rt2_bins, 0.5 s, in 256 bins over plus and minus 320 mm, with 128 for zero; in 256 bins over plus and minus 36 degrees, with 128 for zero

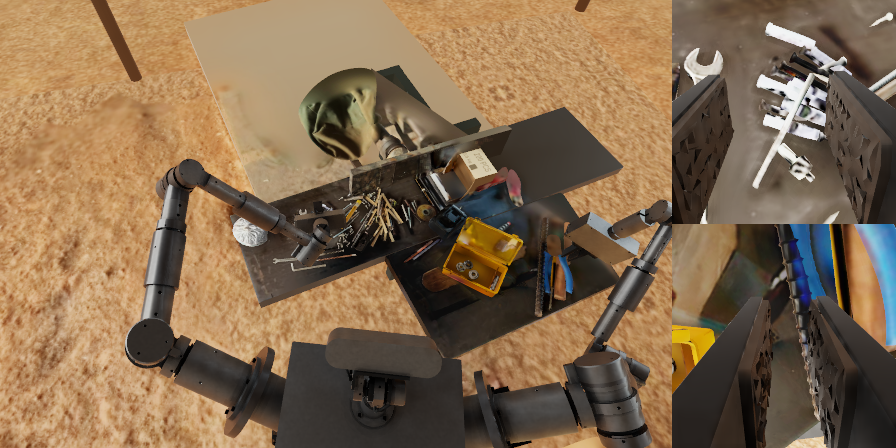R 485 -556 142, 11 24 -96, -39 -88 -27, 12. L 585 187 73, 67 15 -73, 25 -97 4, 35. Camera -171 41 1240, 53 6 -85, 11 -99 0

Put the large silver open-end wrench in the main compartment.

0 128 128 128 128 128 128 215 127 143 128 133 129 136 137
